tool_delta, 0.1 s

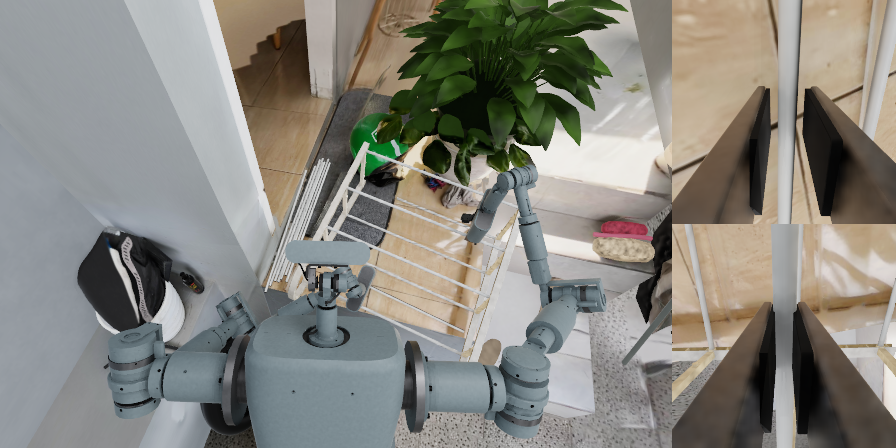R 445 1131 633, -1 100 0, 45 0 89, 7. L 106 1339 546, 19 88 43, 41 -47 78, 18. Camera 1364, 0 86 52, 100 1 0

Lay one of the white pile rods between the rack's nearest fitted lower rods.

R500500500500500500493 L500501496500500500512
